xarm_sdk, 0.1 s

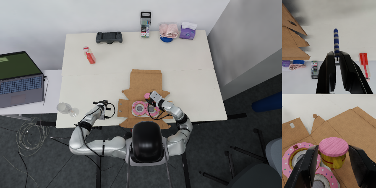R 299 -35 134, 57 65 -50, 77 -64 3, 42. L 288 246 102, 62 -12 -78, 18 98 -1, 7. Camera 34 27 1016, 31 -1 -95, -4 -100 0
right.set_servo_cartesian([299.1, -34.6, 133.5, 176.3, -59.7, 53.2])
right.set_gripper_position(437)
left.set_servo_cartesian([288.3, 245.5, 101.6, -179.3, 39.2, 170.1])
left.set_gripper_position(72)

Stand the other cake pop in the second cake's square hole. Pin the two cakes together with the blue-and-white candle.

right.set_servo_cartesian([293.7, -5.5, 139.4, 171.7, -67.3, 55.7])
right.set_gripper_position(0)
left.set_servo_cartesian([284.7, 225.8, 106.4, -179.6, 39.8, 162.6])
left.set_gripper_position(0)
